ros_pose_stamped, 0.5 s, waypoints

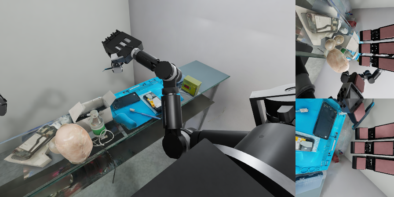R 722 -292 244, 50 68 -54, 82 -58 3, 15, tips -21 94 158, -33 112 142, -40 125 112, -37 145 88. L 589 173 282, -59 -78 19, -74 62 26, 40, tips -21 -99 156, -32 -139 155, -37 -159 131, -36 -177 103. Base. Head -36 41. Camera 96 -37 595, 61 -44 -66, -58 -81 0
right_pose: {position: {x: 0.7216, y: -0.2925, z: 0.2439}, orientation: {x: -0.776, y: -0.410, z: -0.432, w: 0.209}}
right_gripper: {position: 0.0146}
right_thumb: {thumb_x: -0.0208, thumb_y: 0.0937, thumb_z: 0.1577}
right_index: {index_x: -0.0326, index_y: 0.1122, index_z: 0.1419}
right_middle: {middle_x: -0.0403, middle_y: 0.1248, middle_z: 0.1118}
right_ring: {ring_x: -0.0370, ring_y: 0.1447, ring_z: 0.0877}
left_pose: {position: {x: 0.5886, y: 0.1735, z: 0.2822}, orientation: {x: 0.357, y: -0.528, z: 0.247, w: 0.730}}
left_gripper: {position: 0.0398}
left_thumb: {thumb_x: -0.0206, thumb_y: -0.0993, thumb_z: 0.1556}
left_index: {index_x: -0.0323, index_y: -0.1386, index_z: 0.1553}
left_middle: {middle_x: -0.0370, middle_y: -0.1592, middle_z: 0.1310}
left_ring: {ring_x: -0.0363, ring_y: -0.1767, ring_z: 0.1034}
base: {forward: 0.0000, left: 0.0000, turn_left: 0.000}
head: {pan: -0.632, tilt: 0.722}

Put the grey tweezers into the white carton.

right_pose: {position: {x: 0.7176, y: -0.1496, z: 0.1813}, orientation: {x: -0.683, y: -0.671, z: -0.212, w: 0.196}}
right_gripper: {position: 0.0141}
right_thumb: {thumb_x: -0.0201, thumb_y: 0.0937, thumb_z: 0.1579}
right_index: {index_x: -0.0326, index_y: 0.1127, index_z: 0.1423}
right_middle: {middle_x: -0.0402, middle_y: 0.1247, middle_z: 0.1118}
right_ring: {ring_x: -0.0370, ring_y: 0.1449, ring_z: 0.0879}
left_pose: {position: {x: 0.5886, y: 0.1736, z: 0.2822}, orientation: {x: 0.357, y: -0.528, z: 0.247, w: 0.730}}
left_gripper: {position: 0.0393}
left_thumb: {thumb_x: -0.0199, thumb_y: -0.0994, thumb_z: 0.1558}
left_index: {index_x: -0.0324, index_y: -0.1386, index_z: 0.1553}
left_middle: {middle_x: -0.0367, middle_y: -0.1599, middle_z: 0.1315}
left_ring: {ring_x: -0.0364, ring_y: -0.1765, ring_z: 0.1033}
